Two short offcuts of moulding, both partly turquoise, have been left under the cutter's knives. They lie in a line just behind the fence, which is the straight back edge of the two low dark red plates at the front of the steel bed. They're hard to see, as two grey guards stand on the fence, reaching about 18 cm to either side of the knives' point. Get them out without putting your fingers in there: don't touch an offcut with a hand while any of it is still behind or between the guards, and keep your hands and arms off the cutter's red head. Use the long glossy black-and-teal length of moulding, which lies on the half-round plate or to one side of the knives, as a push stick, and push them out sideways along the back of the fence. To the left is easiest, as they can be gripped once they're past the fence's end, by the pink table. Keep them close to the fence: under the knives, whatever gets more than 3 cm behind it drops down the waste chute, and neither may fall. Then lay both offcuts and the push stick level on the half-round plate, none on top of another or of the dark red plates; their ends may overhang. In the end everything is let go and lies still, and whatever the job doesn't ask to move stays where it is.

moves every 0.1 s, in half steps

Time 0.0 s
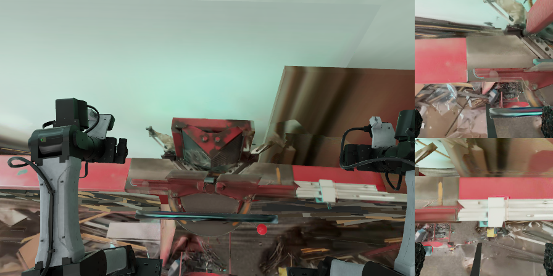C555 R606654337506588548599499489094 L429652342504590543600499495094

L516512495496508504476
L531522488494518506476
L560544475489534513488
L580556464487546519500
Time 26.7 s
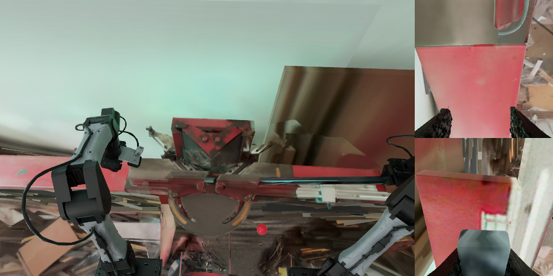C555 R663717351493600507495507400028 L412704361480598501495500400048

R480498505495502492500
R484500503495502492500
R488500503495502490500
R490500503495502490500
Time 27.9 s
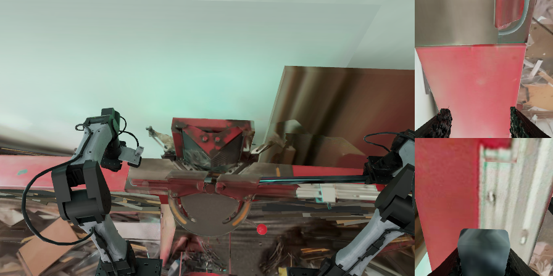C555 R647717351496600501495501400028 L412704361480598501495500400048

R462502503497502490500
R462502505497502490500
R460502505495502492500
R460504505495502492500
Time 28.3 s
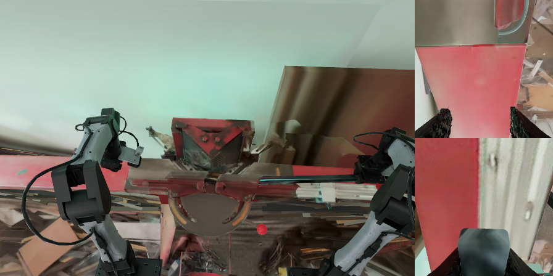C555 R639716352497600500495500400028 L412704361480598501495500400048

R456504503497502492500
R452506502497502492500
R450504502499502492500
R450504506499502492500
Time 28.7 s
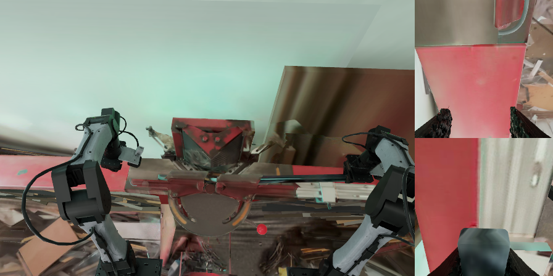C555 R628716352498600499494499400028 L412704361480598501495500400048

R448506504500502494500
R448506506500502494500
R448506504498502494500
R448506504500502494500
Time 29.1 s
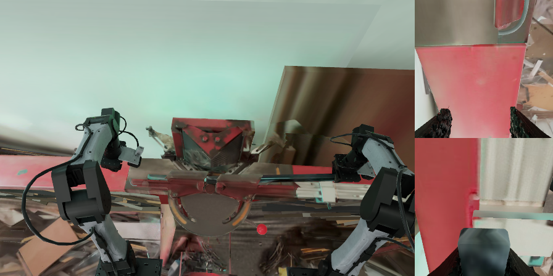C555 R617716353498600499495499400028 L412704361480598501495500400048

R444506504500502494500
R438508503498502494500
R430508505498502494500
R422510506498502494500
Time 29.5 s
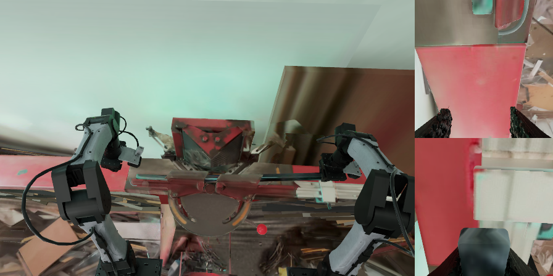C555 R605717354498600499495498400028 L412704361480598501495500400048

R418510502498504494500
R418510502498504494500
R420510502498504494500
R420510502498504494500
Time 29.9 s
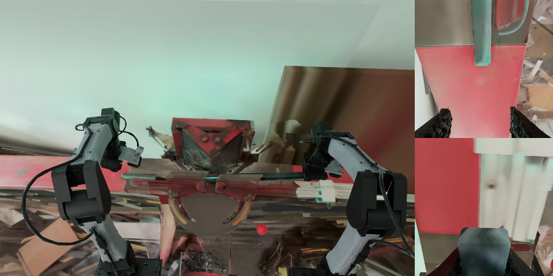C555 R590717354498600498495498400028 L412704361480598501495500400048

R420512502496504494500
R418514502496504494500
R418514504496504494500
R418514508496504494500
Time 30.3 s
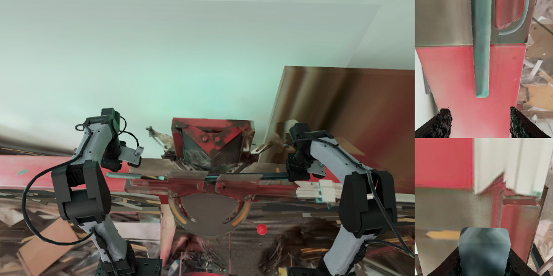C555 R575716354499600499494498400028 L412704361480598501495500400048

R417516512494502494500
R416524508492502495500
R424528504490504495500
R432528499490504495500
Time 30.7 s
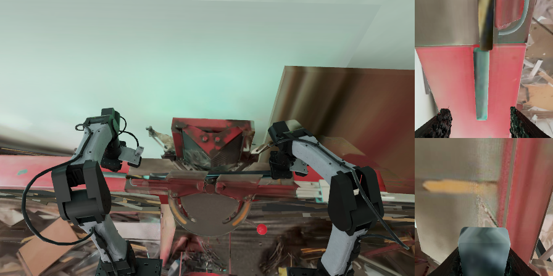C555 R560716356498600500495500400028 L412704361480598501495500400048

R454524499490504495500
R470524500490504495500
R488524499489504493500
R498524498489504493500
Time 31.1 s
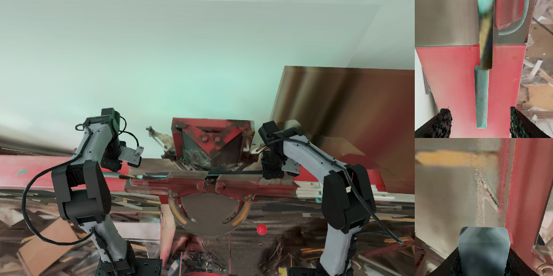C555 R554717356498600499494499400028 L412704361480598501495500400048

R500524500492502495500
R502524500492502495500
R502524502492502495500
R502524502492502495500
R502524502492502495500
R502524502492502495500
R502524502492502495500
